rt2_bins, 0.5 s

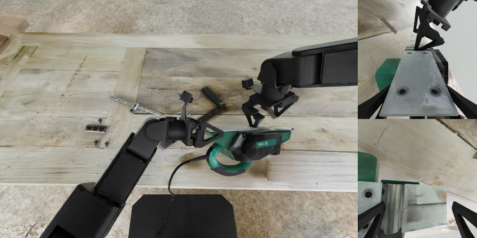R 464 -248 115, -33 -15 -93, 45 -89 -1, 99. L 413 -75 134, 7 -97 -23, -56 -23 79, 74. Base. Camera 217 24 547, 50 0 -87, 0 -100 0

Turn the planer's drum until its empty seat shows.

0 129 124 126 129 124 130 2 128 128 128 128 128 128 89 128 128 128
